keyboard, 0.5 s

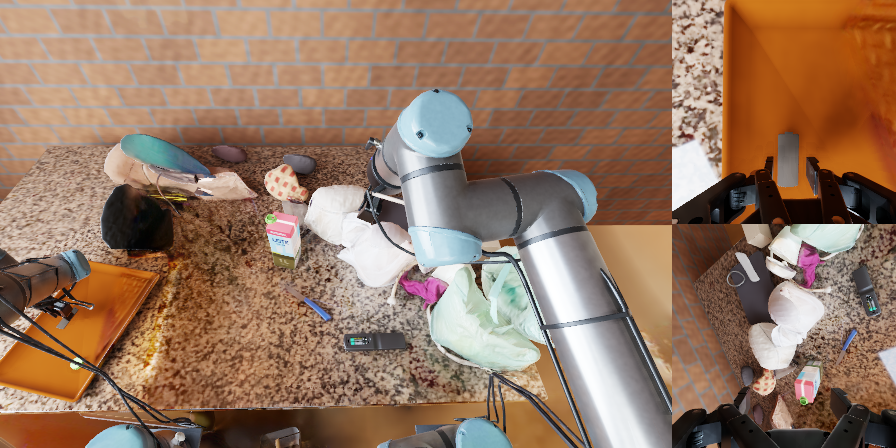R 78 472 483, -12 85 52, -36 45 -82, 87. L -806 965 441, 0 100 0, 98 0 -22, 40. Camera 998, 1 77 64, 100 -2 0

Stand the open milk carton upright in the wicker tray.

L> r12 z48
